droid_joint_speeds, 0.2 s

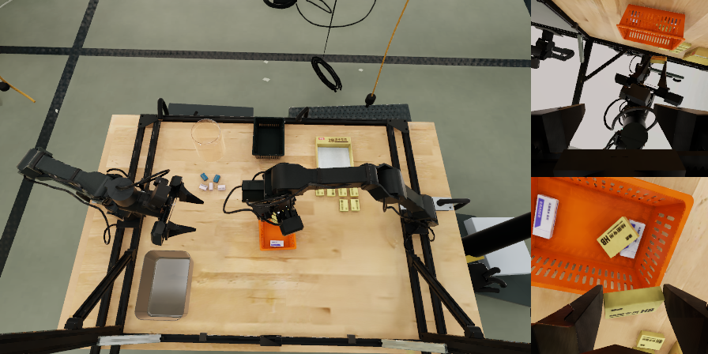R joints 1 131 124 -85 4 -18, 2 -24 110, 9 -3 -100, 94 33 7, 40. L joints -20 20 14 -6 -11 -17, -57 211 201, -15 -97 -21, 96 -10 -25, 80. Camera -295 25 1009, 40 0 -92, 2 -100 0

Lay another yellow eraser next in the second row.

[-0.07, -0.28, -0.76, 0.25, 0.06, 0.20, 1.00, 0.00, 0.00, 0.00, 0.00, 0.00, 0.00, 0.00]
